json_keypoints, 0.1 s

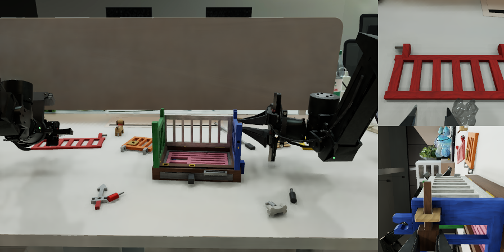R 500 -116 98, 28 96 0, 1 0 -100, 17. L 548 381 47, 86 6 -50, 6 -100 -1, 25. Camera -228 17 343, 95 0 -32, 0 -100 0
{"right": {"points": [466.8, -230.9, 97.9, 499.7, -115.6, 116.9, 500.0, -115.5, 79.5]}, "left": {"points": [444.4, 374.5, 106.8, 549.4, 358.7, 46.6, 546.7, 404.0, 47.0]}}

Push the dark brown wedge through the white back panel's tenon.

{"right": {"points": [473.7, -230.8, 97.5, 505.8, -115.3, 108.1, 506.1, -115.2, 88.1]}, "left": {"points": [444.4, 374.5, 106.8, 549.5, 358.6, 46.6, 546.7, 404.2, 47.0]}}
